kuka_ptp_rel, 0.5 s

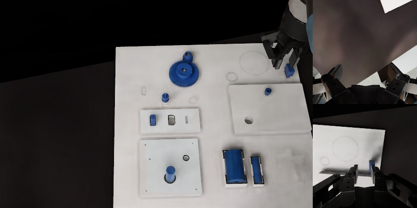R joints -205 -68 107 -129 -90 -13, 568 -365 61, -1 1 -100, -21 -98 -1, 26. L joints -205 -117 115 -88 -91 17, 323 246 308, -1 -2 -100, -66 -75 2, 85. Camera 186 35 789, 45 -15 -88, -32 -95 0

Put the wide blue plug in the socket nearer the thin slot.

R: PTP_REL {A1 0.03, A2 0.00, A3 0.05, A4 -0.10, A5 -0.09, A6 -0.08}
R: GRIP(25.6)
